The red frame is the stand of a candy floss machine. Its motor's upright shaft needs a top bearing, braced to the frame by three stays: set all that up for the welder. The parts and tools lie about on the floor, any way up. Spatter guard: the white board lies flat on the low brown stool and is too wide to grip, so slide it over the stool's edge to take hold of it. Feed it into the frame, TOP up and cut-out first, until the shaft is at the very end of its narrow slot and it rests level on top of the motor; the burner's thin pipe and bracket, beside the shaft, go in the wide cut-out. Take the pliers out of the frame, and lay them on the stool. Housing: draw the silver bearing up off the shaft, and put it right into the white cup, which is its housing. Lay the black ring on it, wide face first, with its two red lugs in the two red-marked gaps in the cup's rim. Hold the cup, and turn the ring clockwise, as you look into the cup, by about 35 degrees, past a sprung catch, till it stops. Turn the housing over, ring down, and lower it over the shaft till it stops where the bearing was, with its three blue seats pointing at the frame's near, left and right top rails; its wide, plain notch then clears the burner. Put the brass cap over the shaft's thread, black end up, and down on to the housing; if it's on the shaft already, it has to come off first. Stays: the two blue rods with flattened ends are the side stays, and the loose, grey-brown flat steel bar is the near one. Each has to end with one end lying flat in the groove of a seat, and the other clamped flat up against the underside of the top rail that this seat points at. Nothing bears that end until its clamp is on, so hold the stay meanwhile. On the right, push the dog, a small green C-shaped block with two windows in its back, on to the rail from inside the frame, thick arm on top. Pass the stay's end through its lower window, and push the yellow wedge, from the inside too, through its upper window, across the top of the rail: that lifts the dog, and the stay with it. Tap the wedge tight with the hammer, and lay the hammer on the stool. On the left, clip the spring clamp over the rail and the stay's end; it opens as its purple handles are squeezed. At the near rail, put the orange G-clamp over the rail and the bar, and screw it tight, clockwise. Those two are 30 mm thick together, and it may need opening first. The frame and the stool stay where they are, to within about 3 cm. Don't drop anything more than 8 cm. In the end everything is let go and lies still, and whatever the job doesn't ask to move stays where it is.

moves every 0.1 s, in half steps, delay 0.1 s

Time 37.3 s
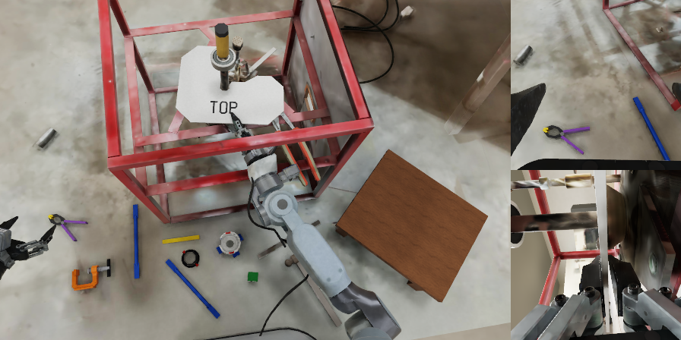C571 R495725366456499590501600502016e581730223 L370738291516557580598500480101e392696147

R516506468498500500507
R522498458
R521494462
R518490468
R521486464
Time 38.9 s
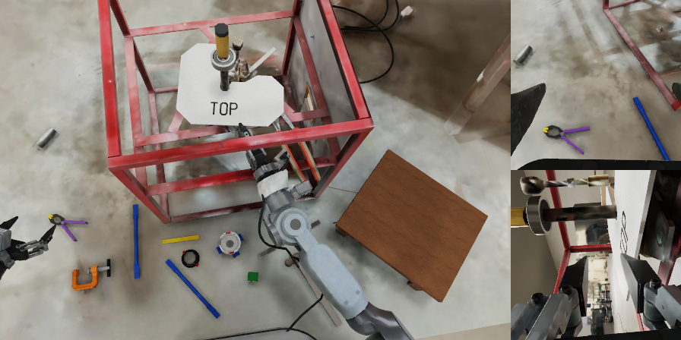C571 R502719352456499590501600502030e590728213 L370738291516557580598500480101e392696147

R502508500
R502506500
R502506500
R502508500
R502506500
R502506500
R502506500
R502506500
R502506500
R502506500
R502504500
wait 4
R506496489501500494540
R511488477502498488540
R515472460505498480540
R521464448507498475535
R522468440510496471523
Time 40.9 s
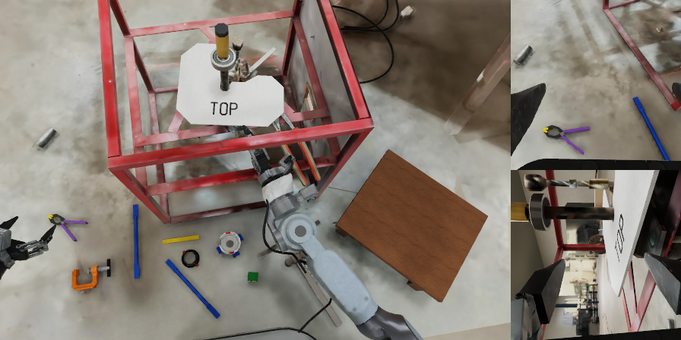C571 R505717347456503590512599502076e596724210 L370738291516557580598500480101e392696147

R524476439510494469512
R531486435509494459500
R536488436513494449500e574436471
R534486452515494447500e562440486
R532488470515494447500
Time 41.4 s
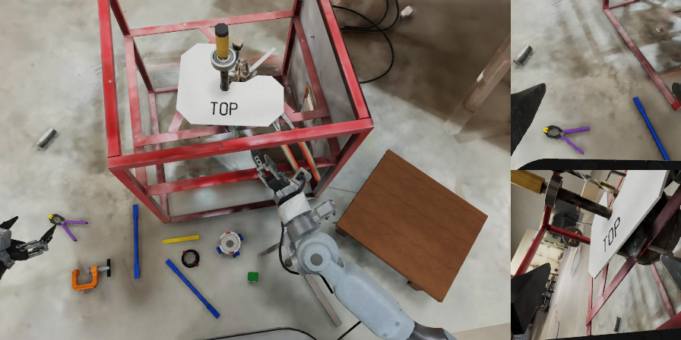C571 R514713333455512589548587513094e614711205 L370738291516557580598500480101e392696147

R532490486517494446500
R531496496517496446500
R532506500517496448500
R532510500519494448500
R544520502517492446500
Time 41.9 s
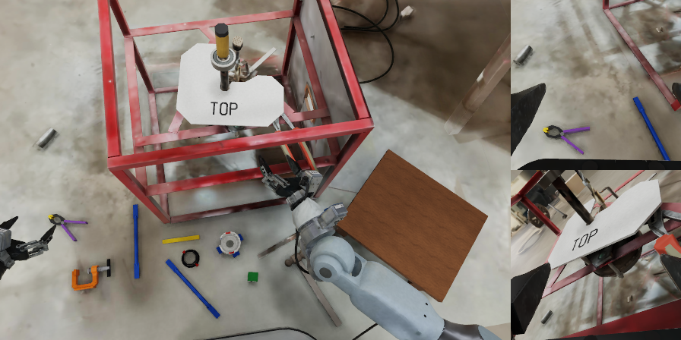C571 R523713331460519590582551526094e626696209 L370738291516557580598500480101e392696147

R552530503513492445500e536438505
R568544503509492445500e538424503
R578552502505490444500
R566552506500492456500
R547548508498494471500
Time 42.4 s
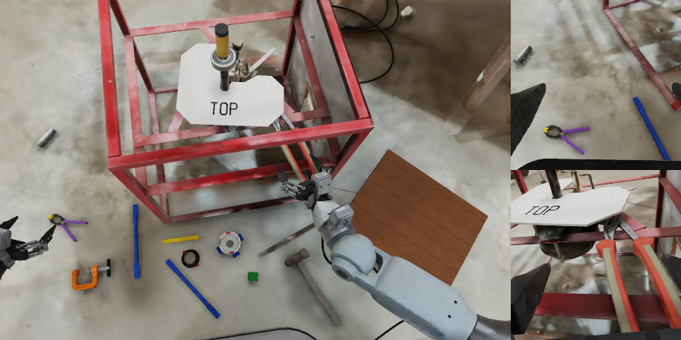C571 R538722331464529589593505536094e635678212 L370738291516557580598500480101e392696147

R527538512496494481500
R520536519498496486500
R505522525499498492500e488538498
R496518528
R493506523
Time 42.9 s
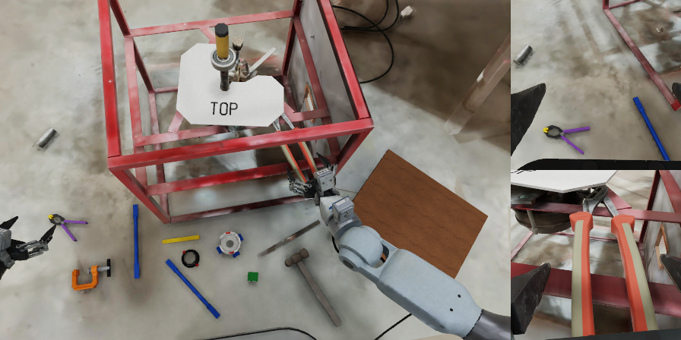C571 R543730334465536587591492540094e636676213 L370738291516557580598500480101e392696147

R496504518
R495506507
R498502502
hold
hold
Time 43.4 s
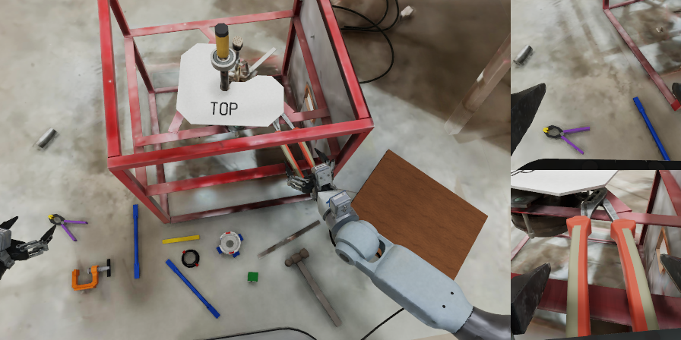C571 R542731338466536587592493539094e633682214 L370738291516557580598500480101e392696147

R492508517
R488514533502500500500
R492512529
R493512523
R491510521
R491508521
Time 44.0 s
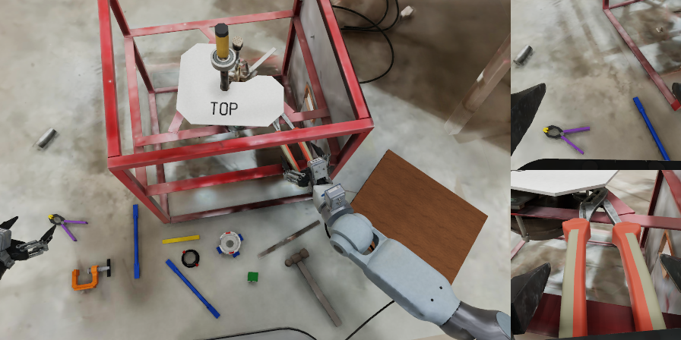C571 R540733344466535587592492539094e630689215 L370738291516557580598500480101e392696147

R494506515
R494506511
R494508511
R494508513
R494506513
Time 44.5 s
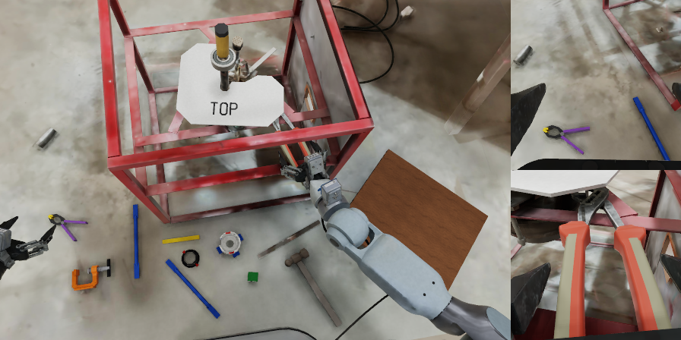C571 R539735347466535587592492539094e628693217 L370738291516557580598500480101e392696147

R494506511
R497504506
R498504502
hold
hold
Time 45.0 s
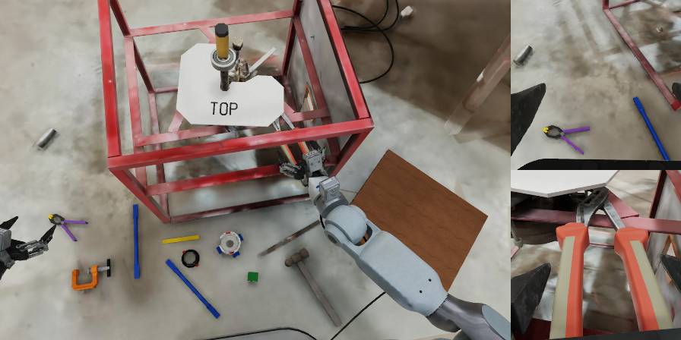C571 R538735349466535587592492539094e626695218 L370738291516557580598500480101e392696147

R498502500500500500460
R498502500500500500460
R500500500500500500460
R502502500500500500460
R500502500500500500460
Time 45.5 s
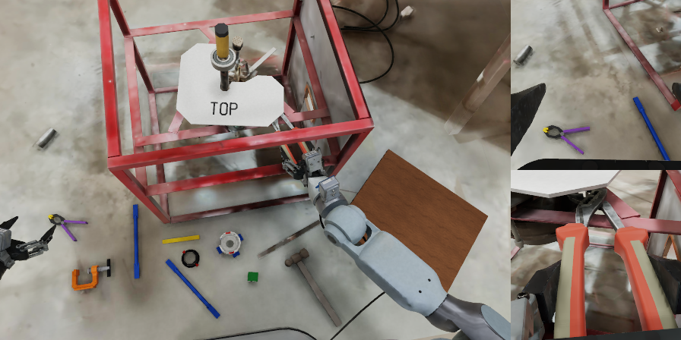C571 R538735349466534587592493539069e626695218 L370738291516557580598500480101e392696147

R500502500500500500460
R502486498496500498490
R503472494491500495490
R512470469494500497490
R521472446
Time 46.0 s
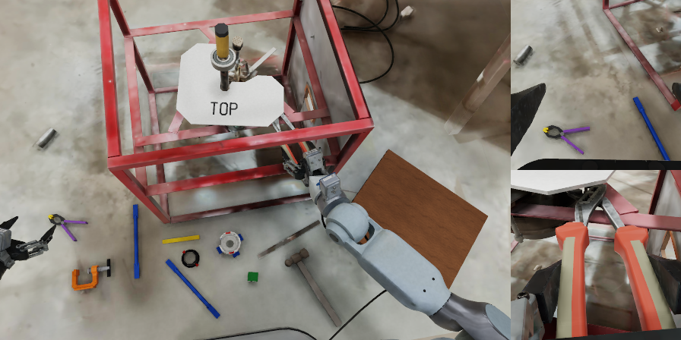C571 R539734347467540586592492539069e628692218 L370738291516557580598500480101e392696147

R514484457500500500490
R512488455
R517476446
R512484457
R510488453498498500490e520434488
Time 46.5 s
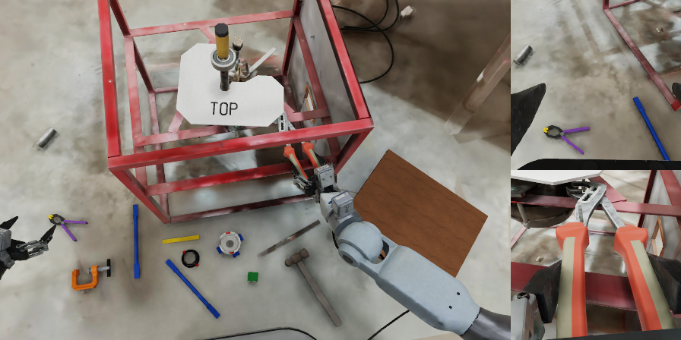C571 R545732335467541585592492539068e636676214 L370738291516557580598500480101e392696147

R519482444
R511482459
R507490459
R514488455
R506494452498496498490
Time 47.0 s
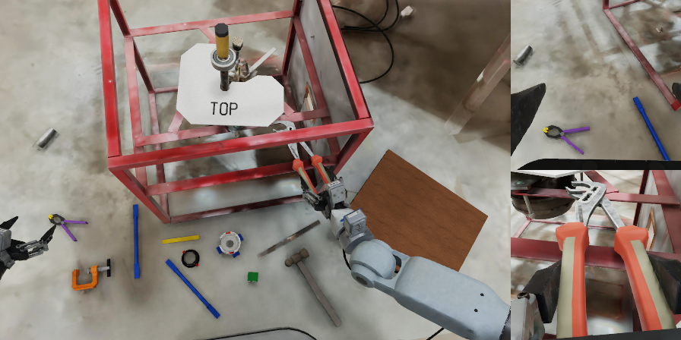C571 R551729324468540586593493537068e639651220 L370738291516557580598500480101e392696147

R497506463494494497490e475428555
R503500474
R505488480
R503490478
R502492482
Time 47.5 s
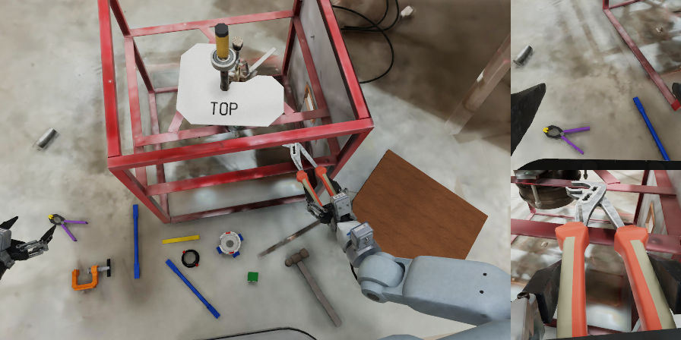C571 R553730317467542584592492539068e634630236 L370738291516557580598500480101e392696147

R500490486e502492488
R500490488e504496482
R499490490
R500490488500500500490
R499490492
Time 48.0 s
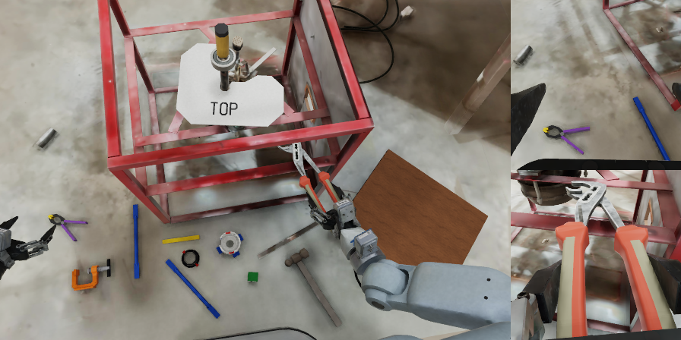C571 R554729313467543584592492539068e634627235 L370738291516557580598500480101e392696147

R494490497e504500486
R496492501e508508485
R494492501
R494492501
R494492501
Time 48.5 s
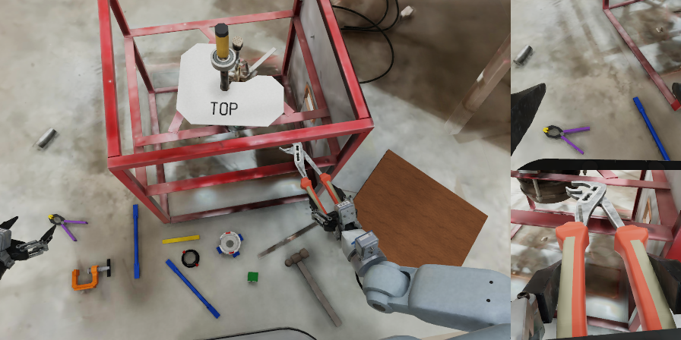C571 R555729312468544584592492539068e634626234 L370738291516557580598500480101e392696147

R494492503
R494492503
R494492501
R494492503
R494492503
R494492503
R494492503
R494492503
R496492501
R496494501
R498496500
hold
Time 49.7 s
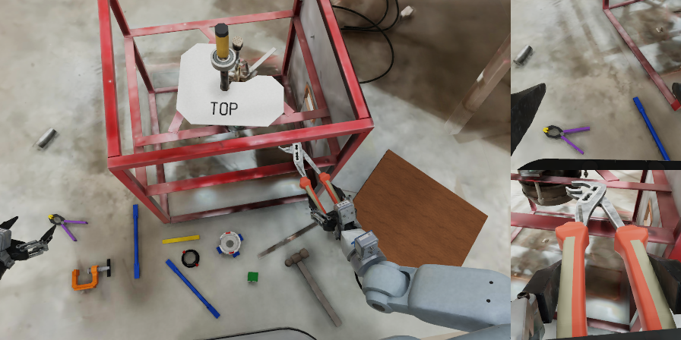C571 R554728312468543584592492539068e634626234 L370738291516557580598500480101e392696147

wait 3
R487502488501498506490 L510484513504500501460
R475502477501498510490 L518470529506500499460
R461510455500500516490 L538444549512502498465
R451512441501498520490e523574461 L546428562514502498485e479498523
R449516429499500522490 L554418569516502498495e472492529
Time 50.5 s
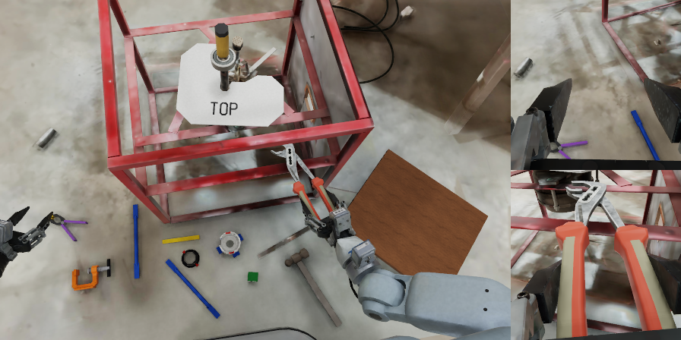C571 R550728308464539585591497541068e636631232 L373733296516554583598500481062e392698149

R457516430499502520490 L552422567516504500500
R462514422497502520490 L554424565516504500500
R470518418498504518490 L552420565516502500500
R480520421496506514490 L551420561516504498500e463480538
R490524424494506511490 L547424557514504498500e455464535
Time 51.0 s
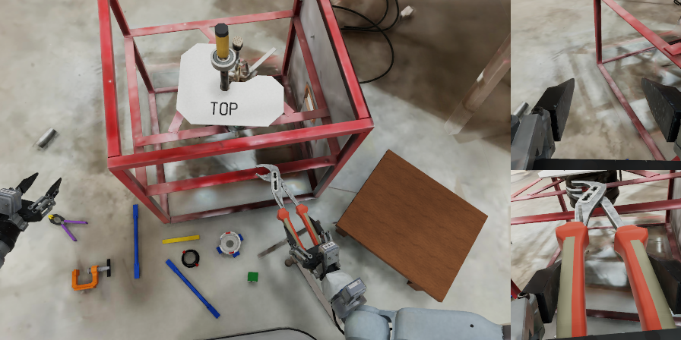C571 R538730288458530586591513540068e640651220 L386711315518540590598501480057e387699159

R504534438491508509490 L542434550510504501500
R515546447487510504490 L546434548512504500500
R530558468484512500490 L546424552514504498500
R539566479482514500490 L550422553512504498500e456456545
R559574498480518495490e500508484 L553414555514506498500e445436549
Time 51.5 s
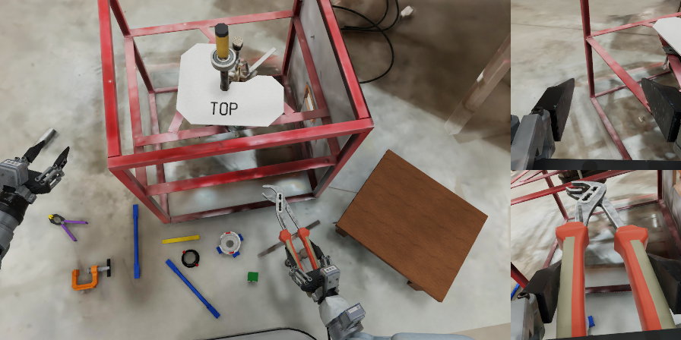C571 R541740276464535586593521530068e640658213 L396693328521529593598502478057e379695170

R573580509479520491490e501500492 L558414554514508500500
R594578520479522487490 L565416557512508500500
R604574524479522487490 L573408562512508500500e465454582
R602560523484520486490 L583426559508508499500e475464587
R594548520490518487490 L586446555506508499500
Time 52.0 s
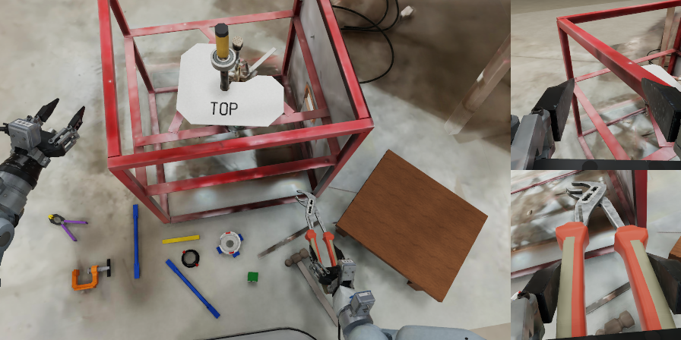C571 R563760279485554582598517507068e640657214 L413671343527518595596503472057e369684188

R586542519493516489490 L598468553504512499500
R584540521495514489490 L600476553502512498500e517520599
R579534526500512488490 L600486551498512500500e518506595
R577532530504512488490e499514474 L601492547498512502500
R574530534505510491490e500522466 L603496546498514500500
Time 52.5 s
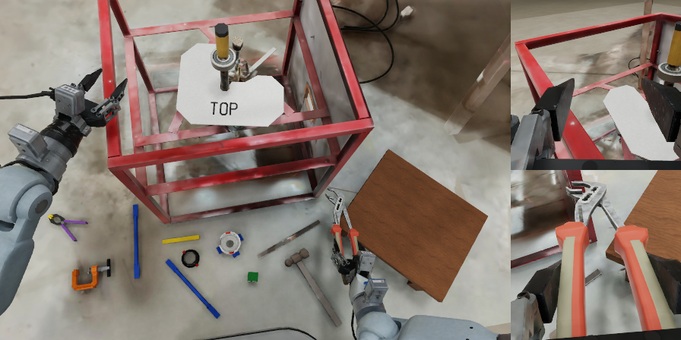C571 R584769285501559581599508493068e640656215 L437665355536517592593502463057e373687211

R576530534505510491490 L601498545496514499500
R580526537507510489490 L599500545494514501500e527484586
R578522538507508491490 L601500543494514501500e526472582
R582516539509508491490 L599502545496514501500
R586510539513508490490e494530453 L603504544494516501500
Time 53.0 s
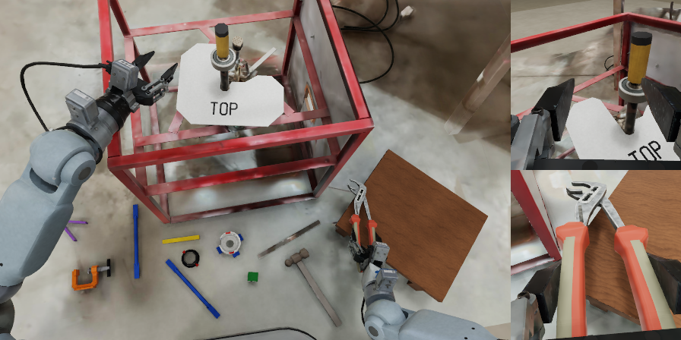C571 R601776293511553584599501486068e639661208 L463665366547521586588501452057e381687233

R590508538513506490490e491532444 L587508544494512501500e535472571
R599506531511508489490 L573506546496508501500e528464562
R599500527511508489490 L545510538
R591496526511506489490e490526456 L532508530
R584494523511504489490e485530446 L512504518e494468513
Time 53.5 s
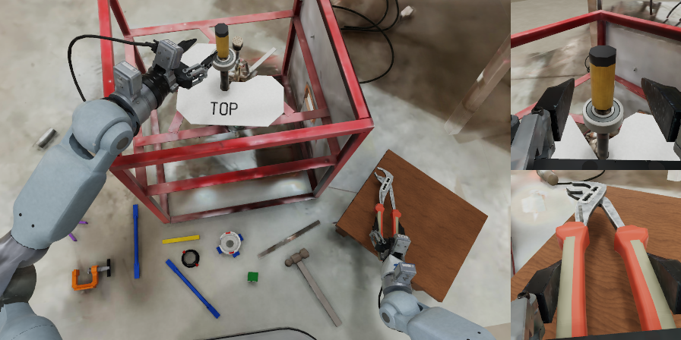C571 R620777301518543588598496482068e638667201 L482667375554524581583500444057e390683248

R583492517509506491490 L503502506e481458504
R565504510505504493490 L494502503
R543514510504502497490e476544455 L496502501
R528524506e467560443 Le486472498
R530528500502504498490 Le482464498
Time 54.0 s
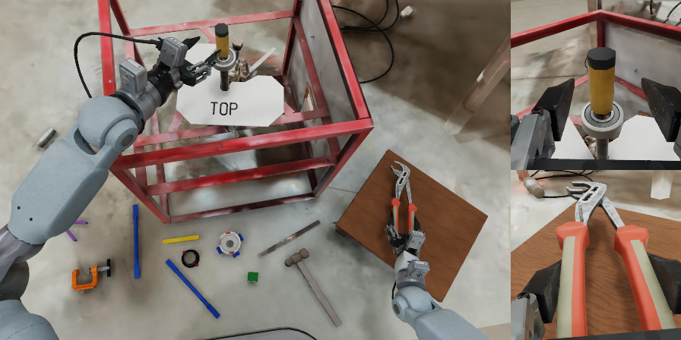C571 R634778306521536591598492481068e634675190 L484667377554524580583499444057e388677250

R524528505 L496500503
R512534502e469552476
R504530499e467548472
R512520498 Le488472498
R514504504 Le488472498
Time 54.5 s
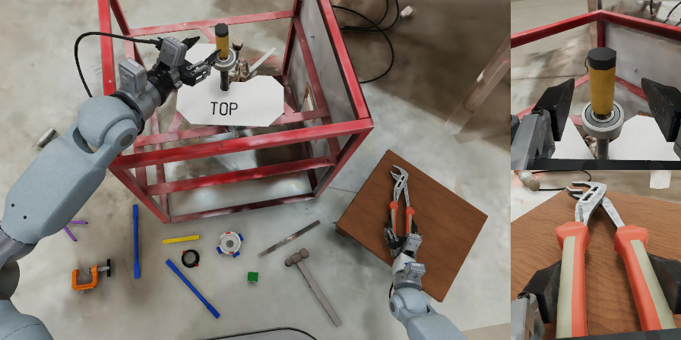C571 R636786306522536591598492480068e627687183 L484667377554524580583499444057e386673250

R508500503 L496502501
hold
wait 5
R500504498
R500508498
R500510500e482522486
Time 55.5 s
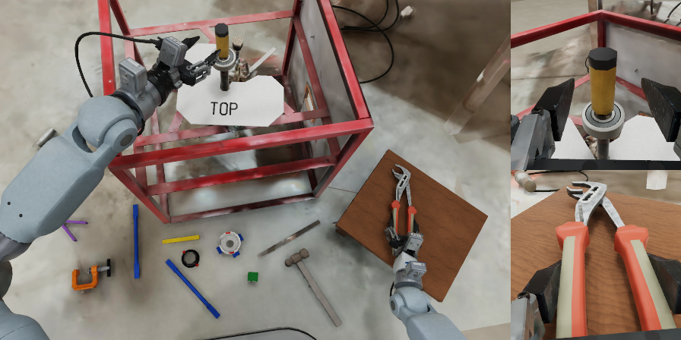C571 R638786306523535591597491479068e626688183 L484667377554525581583500445057e385670250

R498510500e478526481
R502508498
R504506502
R500510502
R498510500e481522490
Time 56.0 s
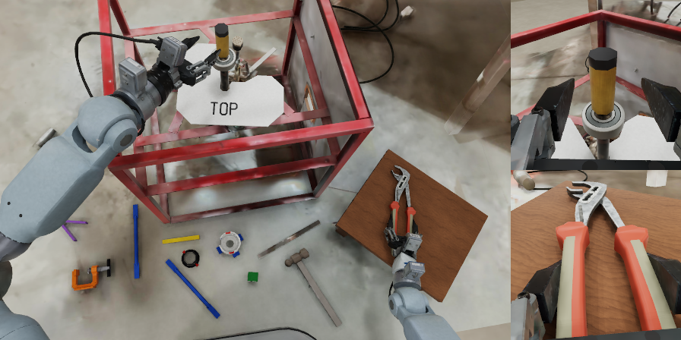C571 R638788306523535591597491479068e623692180 L484667377554525581583500445057e385670250

R496514498e478524485
R501516496
R500500500500500500490
R500500500
hold
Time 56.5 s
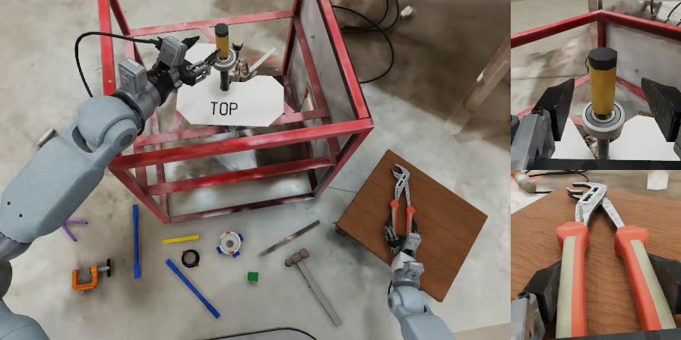C571 R638788307523533592597492479068e620696179 L484667377554525581583500445057e385670250

R498504498
R498504498500500500527
R498502498500500500527
R498502498500500500524
R499506494498500500508
R498498488e488502480
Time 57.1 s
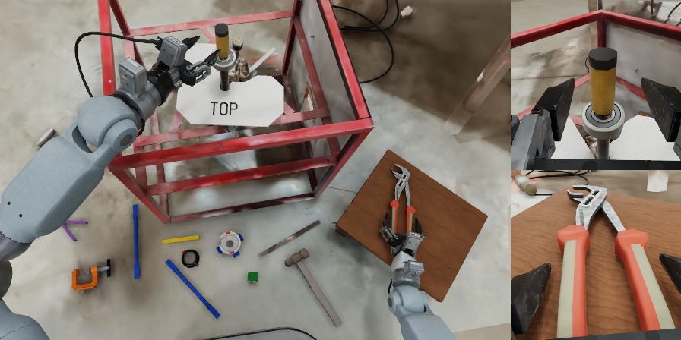C571 R638788308523532592597492479093e620695178 L484667377554525581583500445057e385670250

R496492481e489496472
R494480471
R490470466
R487466462
R488464464e496464455
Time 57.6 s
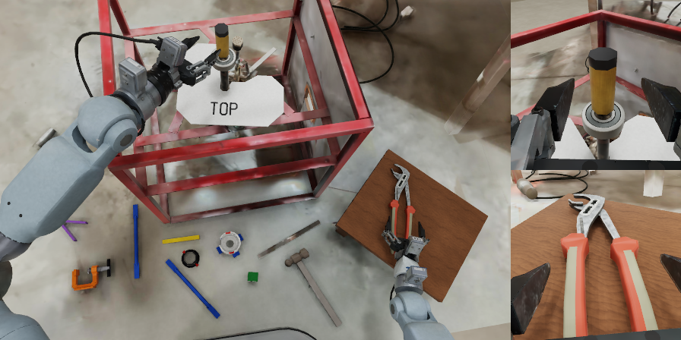C571 R637782303523532592597491479094e619692173 L484667377554525581583500445057e385670250

R491482475e492482469
R496498487
R497506494
R497506496
R497506496
R497506494
R497506494
R497508494
R499508496
R499508494
R497508494
R497508494
R499508494
R499508494
R499508494
R497508496
R497508496
R499506496
R499506494
R499506496
R499506496
R499506496
R499506496
R499506496
R499506496
R499504496
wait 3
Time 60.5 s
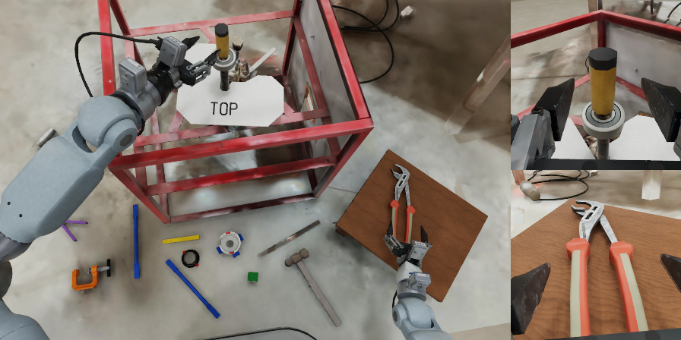C571 R636778300523533592597491479094e619688168 L484667377554525581583500445057e385670250

hold
L505504509500506500500
L510508519500508500500
L513516536500510500500
L523520543500512500500
L517520542498506500500e524482529
L516514534e521482527
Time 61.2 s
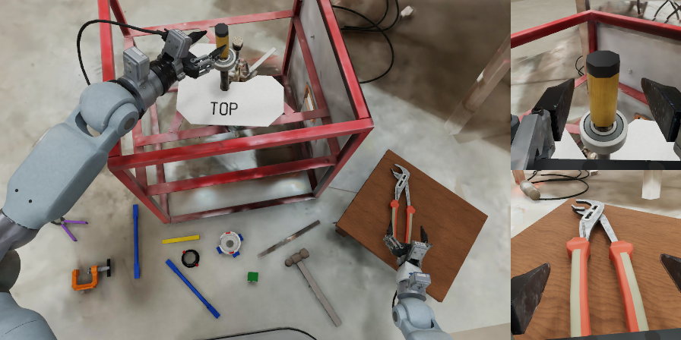C571 R636778299523533592597491479094e619688168 L487670384560524576578500438057e389669254

L519510527
L523510523
L512506514
L505502505
L502498500
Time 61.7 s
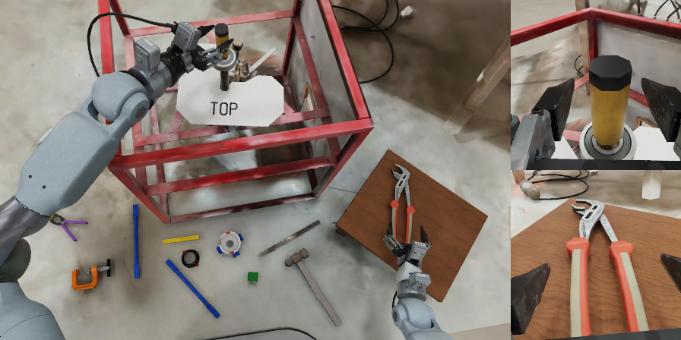C571 R636778299523533592597491479094e619688168 L491672389560525576578499438057e393667259

hold
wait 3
L502500498500502500460
L502500498500502500460
L500500502500500500460
L500500502500500500470
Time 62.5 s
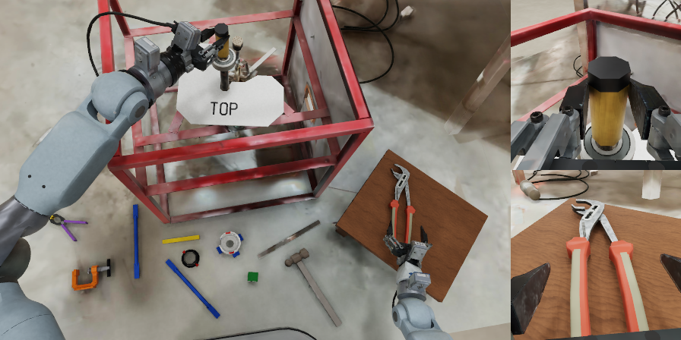C571 R636778299523533592597491479094e619688168 L491672389561525575578499437031e393667259

L500500502500500500470
L500500500500500500470
L500490500
L500478500
L500468500
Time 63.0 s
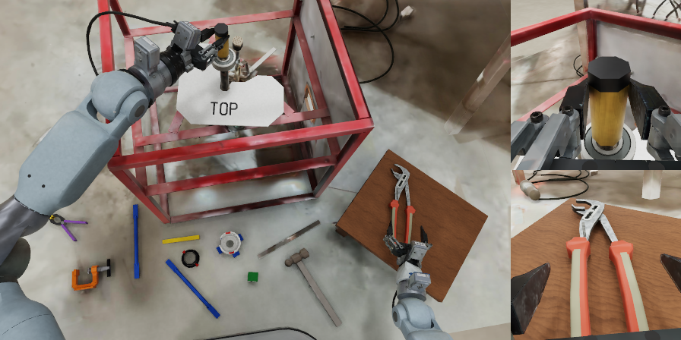C571 R636778299523533592597491479094e619688168 L491672389561525575578499437031e393666259

L500462502
L500458502
L502454500
L502444502e497464506
L502436502e497458506
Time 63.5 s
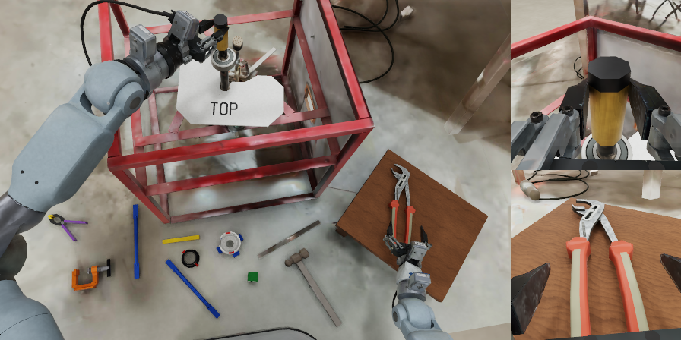C571 R636778299523533592597491479094e619688168 L491665389561526575578499437031e393663260

L498434502
L496438501
L500438502
L502434502
L500458502e500468502
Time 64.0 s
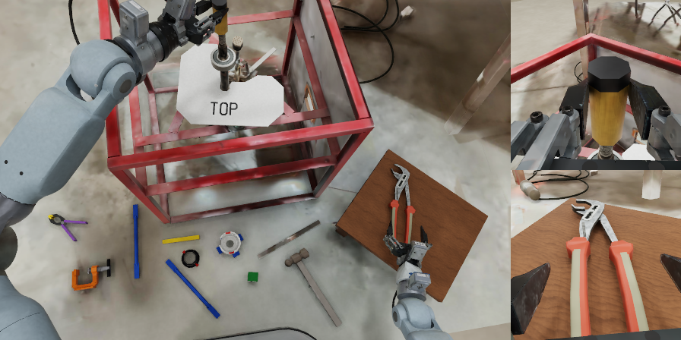C571 R636778299523533592597491479094e619688168 L491650389561526575578499437031e393655261

L500480502e496478499
L496498501
L496498501
L496494501
L498494500
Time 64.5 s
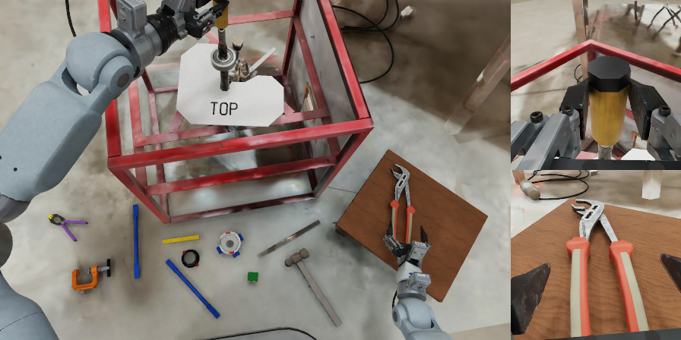C571 R636778299523533592597491479094e619688168 L491647389561525575578500437031e393651261

L498496500
L498496500
L498496502
L500496500
L500496500
L500496500
L500496500
L500496500
L500496500
L500496500
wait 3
L481498493500500498490
L463498487501500496490
L434500477501500492490
L420504467502502488490
L392508460502502486490
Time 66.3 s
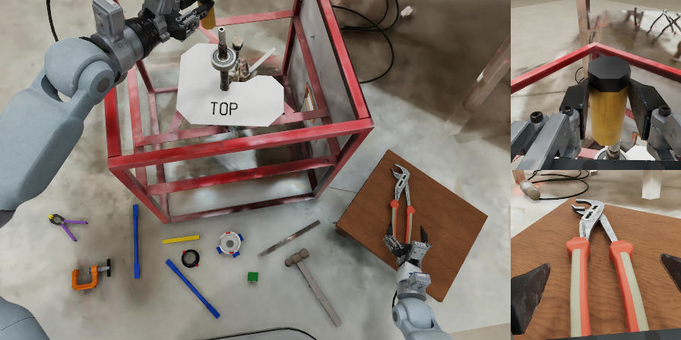C571 R636778299523533592597491479094e619688168 L481645386562521575578497437031e387653255

L381510454502502486490e432516415
L375512450502500486490
L378514448504500486490
L382520446504500486490
L380522448504500486490
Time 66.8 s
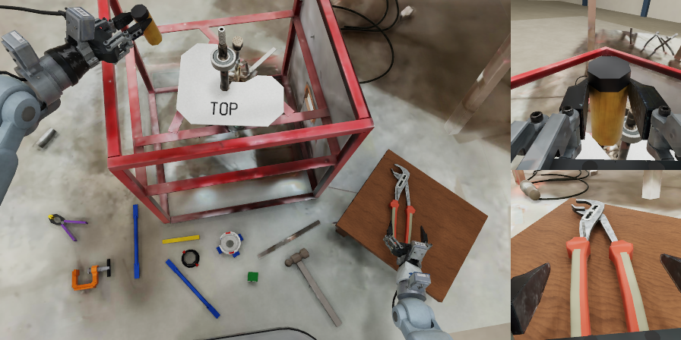C571 R636778299523533592597491479094e619688168 L450646374565510575576489436031e372657234

L380528448506500487490e471528416
L377534450506498487490e478528421
L373546451507498489490
L375552454507498489490
L386578459507496491490
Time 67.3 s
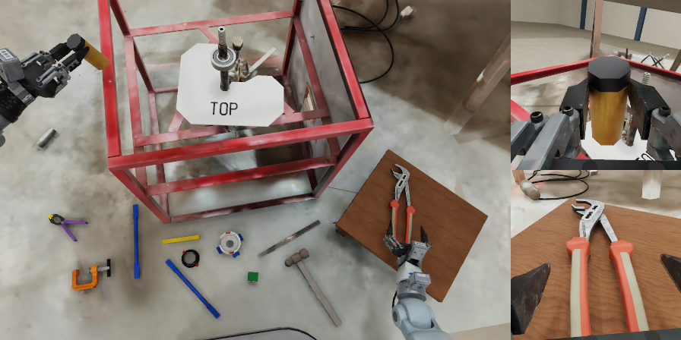C571 R636778299523533592597491479094e619688168 L420651360566496575574486434031e365661214

L398598463509494493490
L425626470507492495490
L443640476504490497490e507542481
L468650482502488498490e508548485
L481648488500484500490
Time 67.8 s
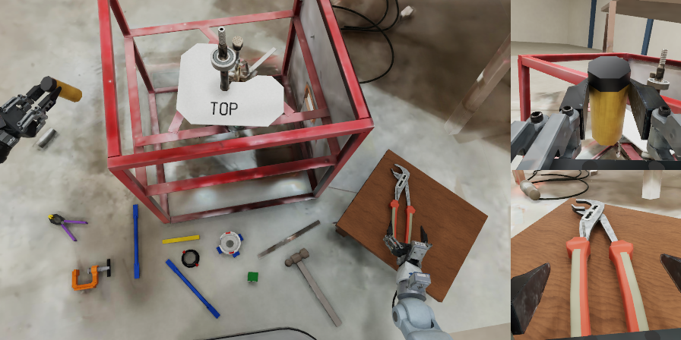C571 R636778299523533592597491479094e619688168 L400676352561485578578489438031e364667206

L501650494496482503490
L512650498493480505490
L522650501491480505490
L530648502489480507490e522564499
L532646504487482506490e528570500
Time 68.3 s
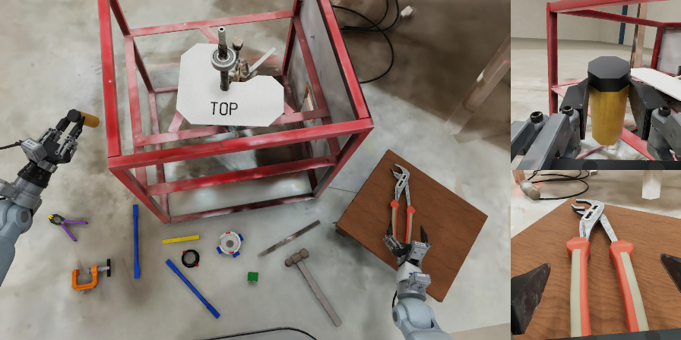C571 R636778299523533592597491479094e619688168 L399708352547488588588491452031e366675205

L526638505487480504490
L518640504485480506490
L516646500483482506490
L513648492481486506490e540568499
L506646485479488505490e543568493
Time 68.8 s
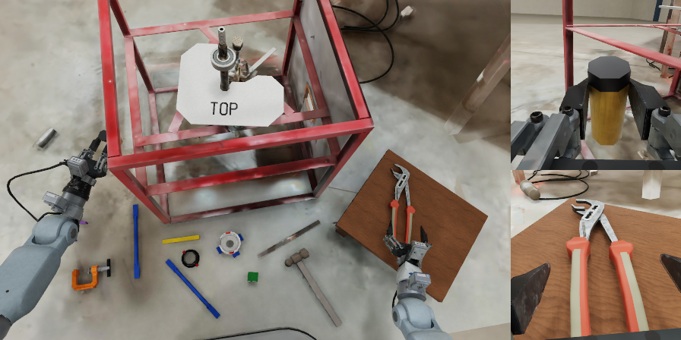C571 R636778299523533592597491479094e619688168 L405746354530503595595493471031e374692208

L491642475481486506490
L490640466483488506490
L496640455485490508490
L497642445487490510490e546558484
L497634443489490511490e553560479
